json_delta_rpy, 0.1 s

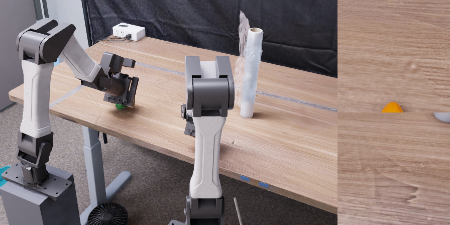R 367 -98 22, 76 8 -65, 9 -100 -1, 55. L 440 237 13, 80 7 -60, 8 -100 0, 56. Camera -655 -500 796, 75 39 -53, 46 -89 0

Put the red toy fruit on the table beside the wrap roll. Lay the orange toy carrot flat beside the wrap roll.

{"right": {"position": {"x": 0.0, "y": 0.4, "z": 0.1}, "rotation": {"roll": -0.1, "pitch": 0.0, "yaw": 0.0}, "grip": 0.56}, "left": {"rotation": {"roll": -0.2, "pitch": 0.0, "yaw": 0.1}, "grip": 0.59}}
